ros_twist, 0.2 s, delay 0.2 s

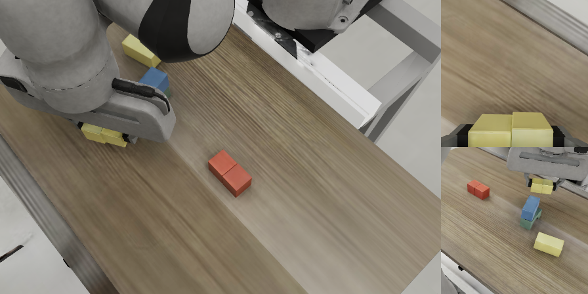R 405 12 59, -1 1 -100, 53 -85 -1, 56. Camera 470 323 558, -29 -34 -90, -75 66 -1

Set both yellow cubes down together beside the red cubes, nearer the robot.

twist: {linear: {x: -0.062, y: 0.066, z: 0.007}, angular: {x: 0.00, y: -0.02, z: -0.23}}
gripper: {position: 0.051}
